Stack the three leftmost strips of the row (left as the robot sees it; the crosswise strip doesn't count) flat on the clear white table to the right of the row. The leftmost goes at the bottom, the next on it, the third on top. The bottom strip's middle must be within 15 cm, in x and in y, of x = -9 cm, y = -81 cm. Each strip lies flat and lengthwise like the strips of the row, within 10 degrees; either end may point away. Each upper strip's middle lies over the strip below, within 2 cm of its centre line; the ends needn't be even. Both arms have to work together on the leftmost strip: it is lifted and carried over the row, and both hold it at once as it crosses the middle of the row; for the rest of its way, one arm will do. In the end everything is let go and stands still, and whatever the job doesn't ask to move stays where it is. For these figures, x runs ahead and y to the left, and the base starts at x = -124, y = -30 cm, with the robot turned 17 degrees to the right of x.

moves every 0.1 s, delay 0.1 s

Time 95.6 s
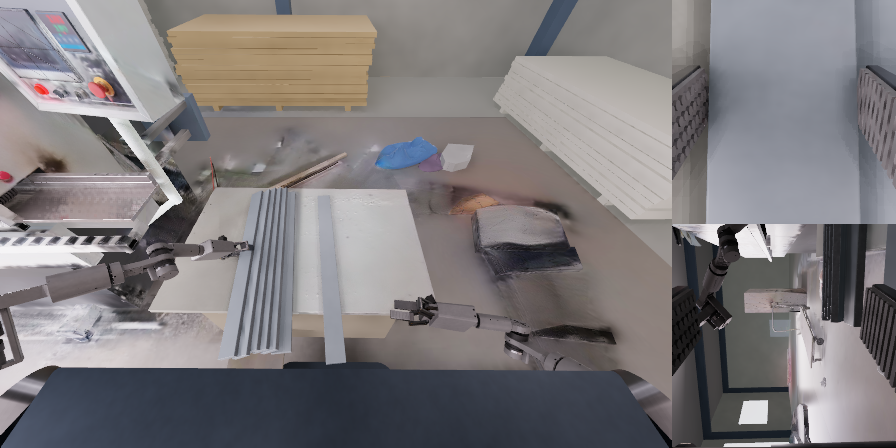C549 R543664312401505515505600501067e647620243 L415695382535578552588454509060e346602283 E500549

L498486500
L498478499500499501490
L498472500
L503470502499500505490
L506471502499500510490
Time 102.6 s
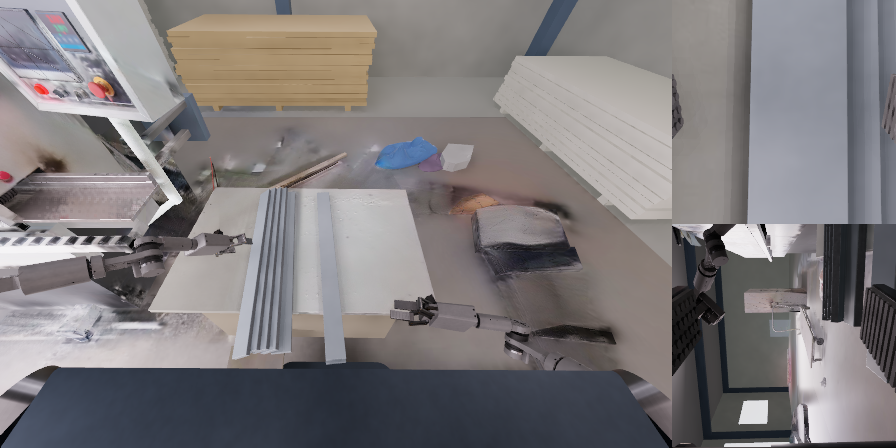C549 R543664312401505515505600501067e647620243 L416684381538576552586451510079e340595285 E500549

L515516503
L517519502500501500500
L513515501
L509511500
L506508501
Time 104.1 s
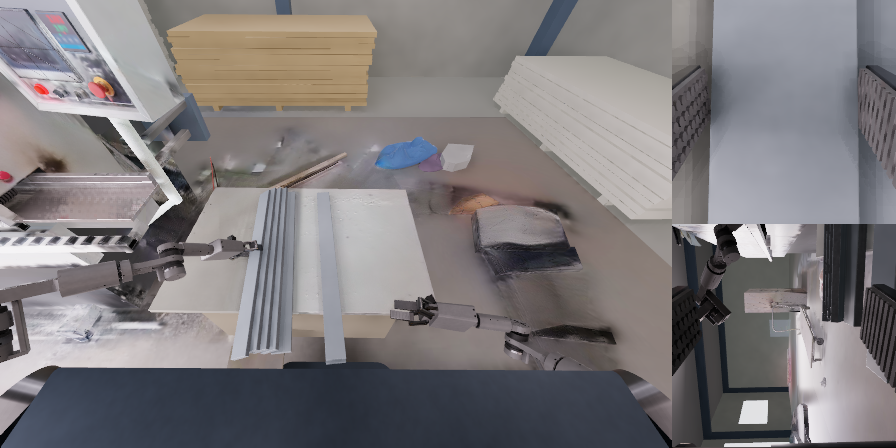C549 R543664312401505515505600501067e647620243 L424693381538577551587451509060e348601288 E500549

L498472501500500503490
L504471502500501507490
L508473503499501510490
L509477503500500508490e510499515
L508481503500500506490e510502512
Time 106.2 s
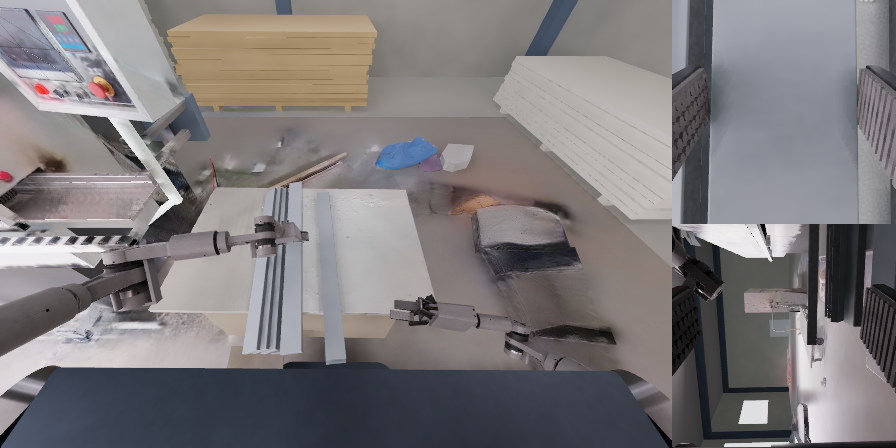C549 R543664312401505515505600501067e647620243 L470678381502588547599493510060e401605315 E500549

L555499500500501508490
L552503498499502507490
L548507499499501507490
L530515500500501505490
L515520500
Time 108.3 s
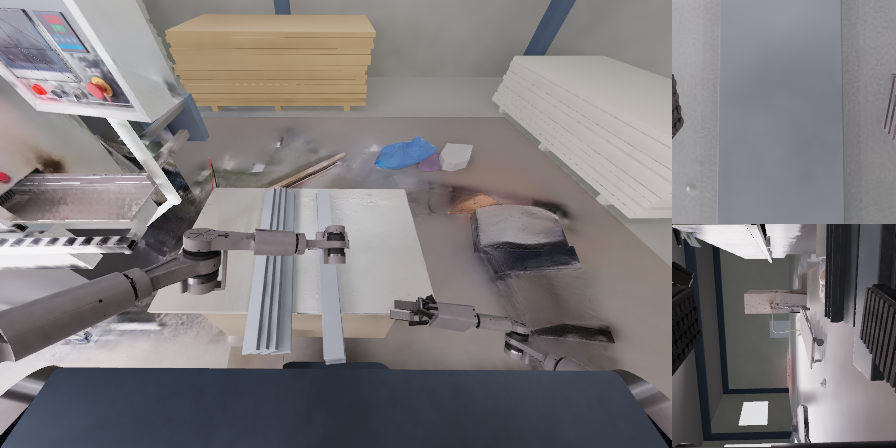C549 R543664312401505515505600501067e647620243 L496681380491588546599506508079e434595320 E500549

L485457499e474482523
L479460498e469483521
L481471500
L488482499
L494491499
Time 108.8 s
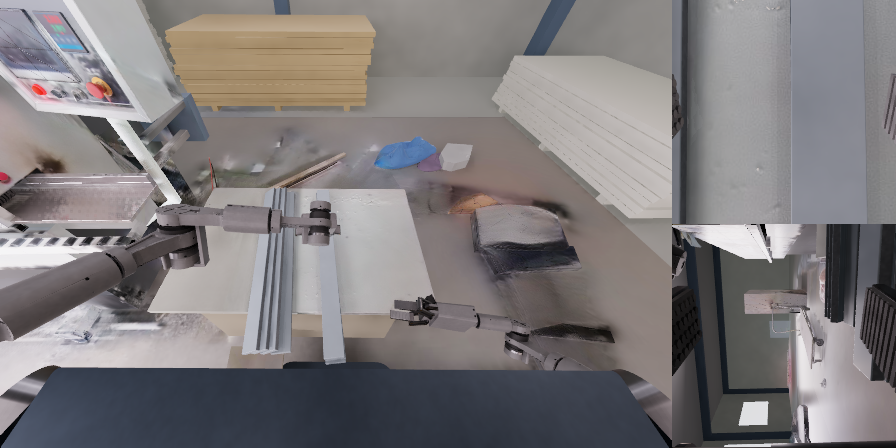C549 R543664312401505515505600501067e647620243 L487664379491588547599506508079e424589328 E500549

L499498500
hold
hold
hold
hold
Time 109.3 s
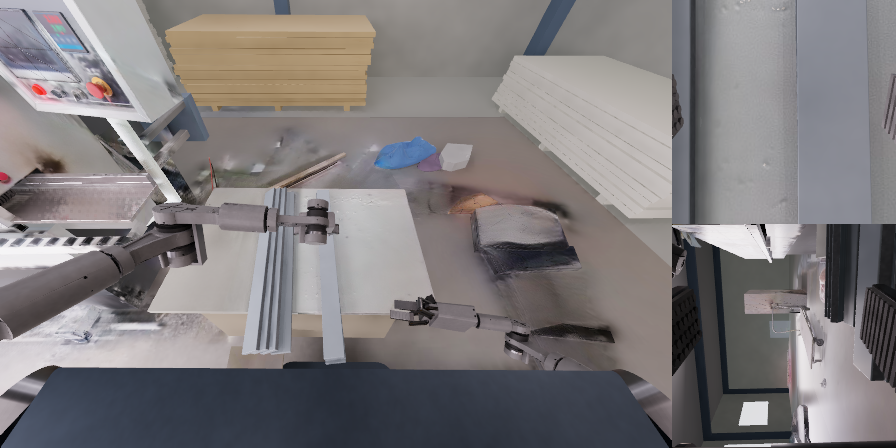C549 R543664312401505515505600501067e647620243 L487663379491588547599506508079e422589328 E500549

hold
hold
hold
hold
hold
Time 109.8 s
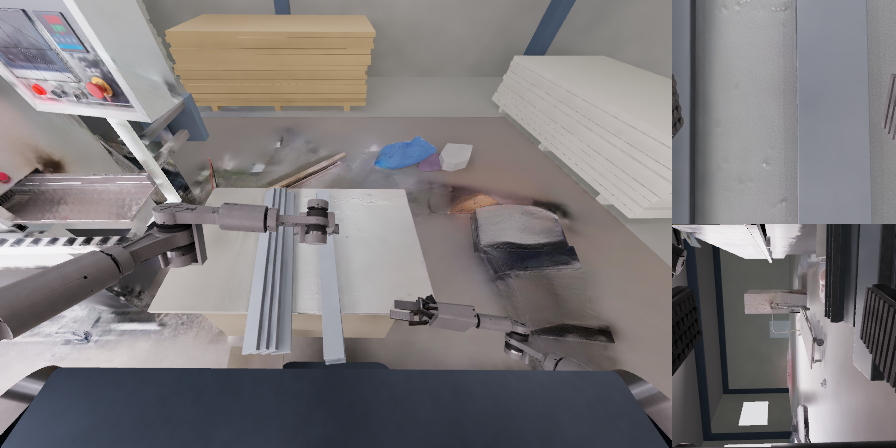C549 R543664312401505515505600501067e647620243 L487663379491588546599506508079e422589328 E500549

hold
hold
hold
hold
hold
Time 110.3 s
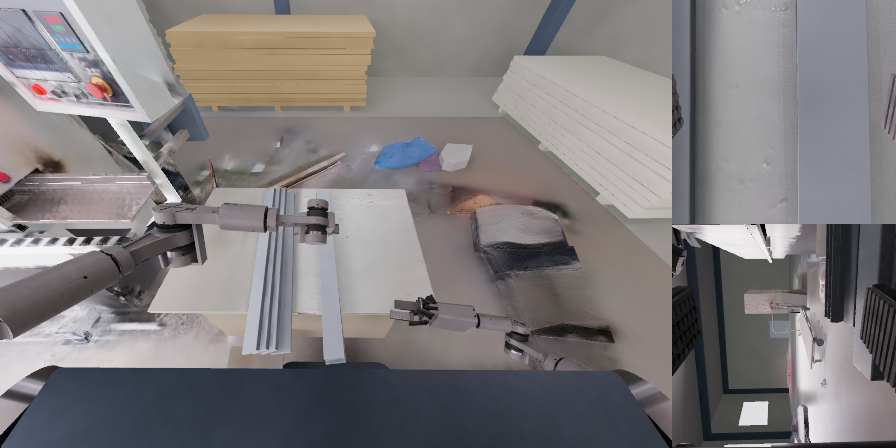C549 R543664312401505515505600501067e647620243 L487663379491588546599506508079e422589328 E500549

done
